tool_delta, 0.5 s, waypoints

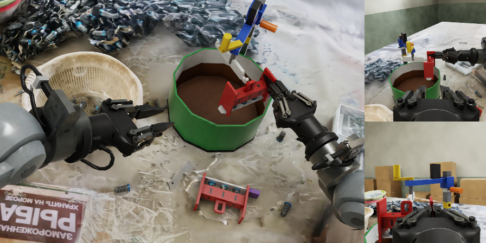R 275 668 589, -50 -1 87, 87 0 50, 5. L 56 605 420, 73 42 53, 58 2 -81, 31. Camera 851, 12 82 56, 99 -14 0

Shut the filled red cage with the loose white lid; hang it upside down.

R501500508500500500495 L500500500500500500501
